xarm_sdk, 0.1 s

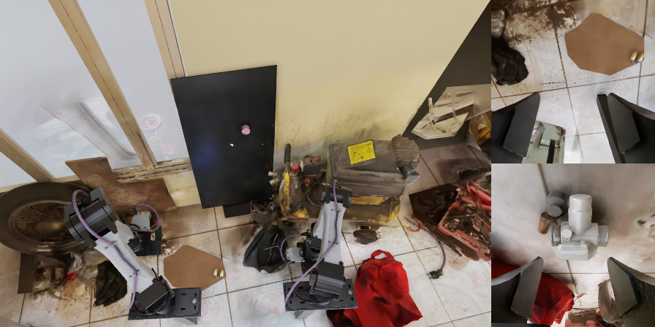R 198 -324 84, -5 1 -100, 100 4 -5, 85. L 216 354 323, 41 -1 -91, -1 -100 1, 87. Camera -148 -25 1443, 54 -1 -84, -5 -100 -2
right.set_servo_cartesian([197.7, -323.9, 84.2, -177.3, -0.7, 92.3])
right.set_gripper_position(829)
left.set_servo_cartesian([216.0, 354.4, 323.3, 179.3, -24.1, -0.3])
left.set_gripper_position(850)

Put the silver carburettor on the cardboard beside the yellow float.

right.set_servo_cartesian([202.6, -325.5, 83.3, -177.8, -0.5, 92.5])
left.set_servo_cartesian([216.0, 354.5, 323.3, 179.3, -24.2, -0.4])
